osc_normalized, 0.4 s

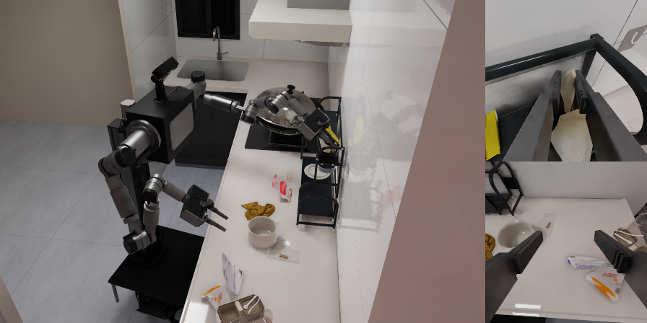R 425 -347 272, 77 20 -61, 25 -97 0, 60. L 758 144 407, 82 -17 -55, -21 -98 -1, 14. Camera 908 -1475 1398, -28 78 -56, 94 34 0

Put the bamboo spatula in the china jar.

[0.000, 0.000, 0.000, 0.000, 0.000, 0.000, -0.30, -0.095, -0.007, 0.256, 0.020, -0.178, -0.013, 1.00]
